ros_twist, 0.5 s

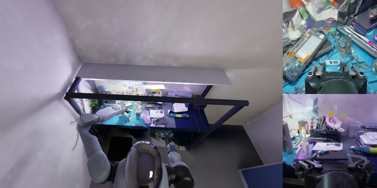R 416 -219 109, 95 14 -29, 15 -99 0, 102. L 672 169 12, 47 -33 -82, -57 -82 0, 41. Camera -64 15 1239, 64 1 -77, 4 -100 2

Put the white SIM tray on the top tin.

right_twist: {linear: {x: 0.000, y: 0.000, z: 0.000}, angular: {x: 0.00, y: 0.00, z: 0.00}}
right_gripper: {position: 0.102}
left_twist: {linear: {x: -0.011, y: -0.009, z: 0.000}, angular: {x: 0.05, y: 0.05, z: -0.70}}
left_gripper: {position: 0.037}
